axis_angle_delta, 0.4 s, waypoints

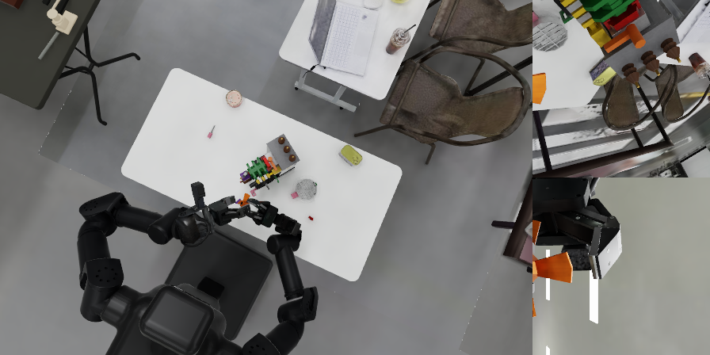R 395 -12 327, -1 76 65, 100 1 -1, 22. L 404 1 340, 72 -56 -42, -1 -61 79, 102. Camera 423 -72 1383, 9 4 -100, 45 -89 0

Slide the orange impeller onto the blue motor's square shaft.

right position: 0.7 -0.8 -1.3; rotation: -0.77 0.17 -0.62 5.0; gripper: 1.1
left position: -1.3 1.0 0.8; rotation: 0.32 -0.33 0.89 0.1; gripper: 10.2
